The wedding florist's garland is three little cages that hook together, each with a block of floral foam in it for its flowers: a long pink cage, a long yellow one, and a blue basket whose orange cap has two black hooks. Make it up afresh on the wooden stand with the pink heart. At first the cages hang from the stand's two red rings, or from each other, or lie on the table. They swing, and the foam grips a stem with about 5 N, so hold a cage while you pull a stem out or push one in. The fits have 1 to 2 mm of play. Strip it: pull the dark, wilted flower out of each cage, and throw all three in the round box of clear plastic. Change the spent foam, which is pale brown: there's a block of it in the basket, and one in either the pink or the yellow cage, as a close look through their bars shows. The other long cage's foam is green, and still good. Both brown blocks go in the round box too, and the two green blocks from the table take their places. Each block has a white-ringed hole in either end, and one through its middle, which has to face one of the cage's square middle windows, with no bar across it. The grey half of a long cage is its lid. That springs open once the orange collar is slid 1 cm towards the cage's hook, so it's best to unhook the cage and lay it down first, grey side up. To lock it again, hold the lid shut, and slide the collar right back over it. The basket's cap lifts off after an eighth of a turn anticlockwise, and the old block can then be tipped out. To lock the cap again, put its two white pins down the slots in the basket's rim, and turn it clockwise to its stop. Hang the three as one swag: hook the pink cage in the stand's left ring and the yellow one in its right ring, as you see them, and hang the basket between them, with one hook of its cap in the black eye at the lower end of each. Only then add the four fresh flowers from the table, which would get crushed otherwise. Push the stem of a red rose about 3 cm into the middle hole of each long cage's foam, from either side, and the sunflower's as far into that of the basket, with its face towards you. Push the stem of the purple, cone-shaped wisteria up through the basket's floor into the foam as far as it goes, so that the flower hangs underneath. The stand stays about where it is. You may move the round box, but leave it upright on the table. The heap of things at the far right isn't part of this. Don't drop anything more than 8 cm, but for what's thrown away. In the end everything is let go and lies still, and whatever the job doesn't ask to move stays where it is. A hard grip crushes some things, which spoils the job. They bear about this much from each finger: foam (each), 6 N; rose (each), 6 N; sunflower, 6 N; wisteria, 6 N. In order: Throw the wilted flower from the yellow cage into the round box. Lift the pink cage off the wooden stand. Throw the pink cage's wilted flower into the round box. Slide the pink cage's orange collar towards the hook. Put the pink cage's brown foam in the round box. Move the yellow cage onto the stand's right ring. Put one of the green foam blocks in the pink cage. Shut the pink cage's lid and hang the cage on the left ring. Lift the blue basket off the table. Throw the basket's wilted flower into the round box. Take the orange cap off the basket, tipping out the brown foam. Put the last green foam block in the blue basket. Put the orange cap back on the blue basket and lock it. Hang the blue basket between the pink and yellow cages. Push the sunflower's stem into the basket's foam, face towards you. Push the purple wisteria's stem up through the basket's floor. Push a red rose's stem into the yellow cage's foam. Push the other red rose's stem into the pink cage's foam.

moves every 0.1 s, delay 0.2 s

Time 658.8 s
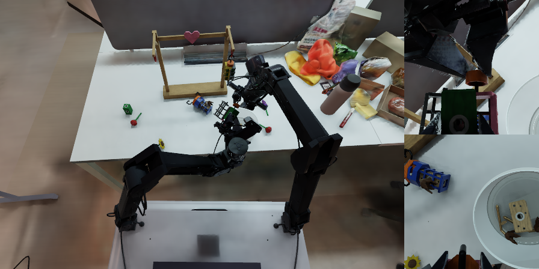C561 R537675379468590529583541462025 L531670363507506600574567491028

hold
hold
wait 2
L499504500
L498507499501499500500
L498508500
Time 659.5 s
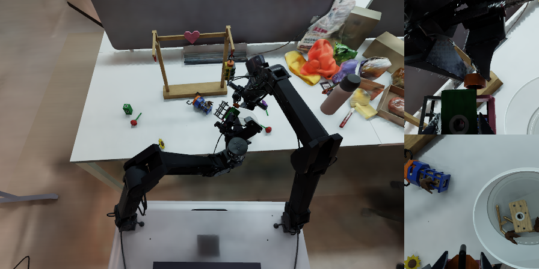C561 R537675379468590529583541462025 L532670363508506599574566490028

L497508501
L496506500498498501500
L495506499496497502500
L497505501492496503500
R500499502 L498503503490494505500
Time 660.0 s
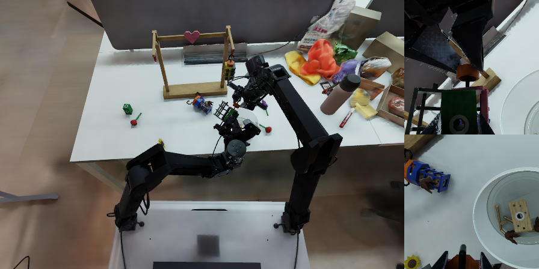C561 R537675379468590529583541462025 L531674363508506599573567490028

R500499502 L500504503490495504500
R500499502 L501504503491496502500
R499499502 L501503502492500497500
L500503501493503494500
L499502501492505491500
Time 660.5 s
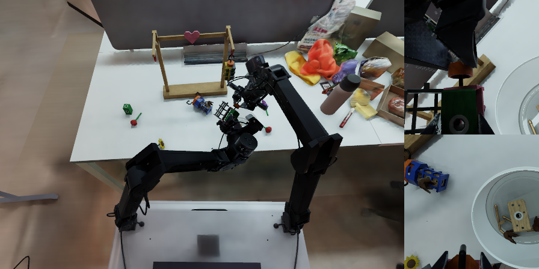C561 R537675379469591529583541462025 L532675365502520598572568485028

R498499500 L499501500492506491500
L499502500492506490500
L499502500492507490500
L498502500492507491500
L499501500492506491500
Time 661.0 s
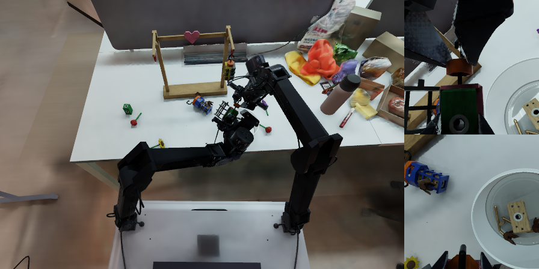C561 R537675379469590529583541462025 L531675366512529595579555473028

L499502501494504493500
L498503502496503496500
L498503502497502498500
hold
hold
